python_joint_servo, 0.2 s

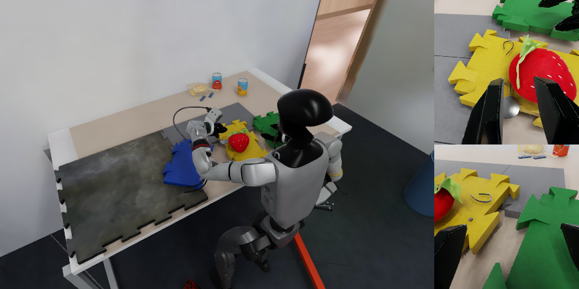R joints 2 -24 -10 -20 22 20 24, 318 -173 64, 92 36 -18, 36 -93 -2, 83. L joints -60 38 -21 23 -21 26 -73, 363 43 133, 17 -88 -45, -98 -18 -1, 26. Camera -354 467 828, 63 -35 -69, -48 -88 0
right.servo_j([0.042, -0.413, -0.166, -0.352, 0.392, 0.354, 0.426])
right.gripper.move(0.083)
left.servo_j([-1.050, 0.663, -0.360, 0.399, -0.362, 0.455, -1.281])
left.gripper.move(0.026)

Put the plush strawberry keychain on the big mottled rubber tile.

left.servo_j([-1.165, 0.598, -0.466, 0.557, -0.295, 0.412, -1.362])
left.gripper.move(0.025)
